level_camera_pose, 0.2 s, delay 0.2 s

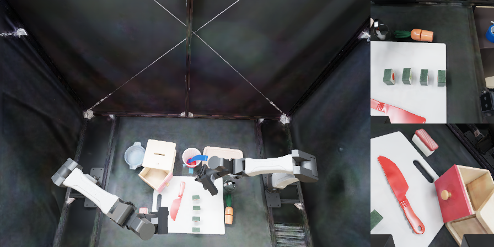R 60 1127 266, -79 58 -23, -56 -50 66, 20. L -74 1061 55, 75 66 1, 1 0 -100, 30. Camera 1246, 1 90 44, 100 -1 0
R515782316421558477444450566020 L482765264575566501501500400030

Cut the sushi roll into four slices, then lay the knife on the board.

done
